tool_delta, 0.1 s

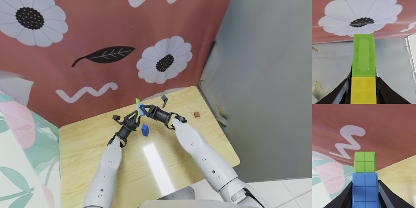R -73 728 384, -87 9 48, 24 94 26, 31. L -101 743 358, 57 -36 74, -24 -93 -26, 37. Base. Head 0 61. Camera 962, 0 87 49, 100 0 0

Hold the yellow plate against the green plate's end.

R489500501500498501490 L501502504500500500518 B500500500 E500500
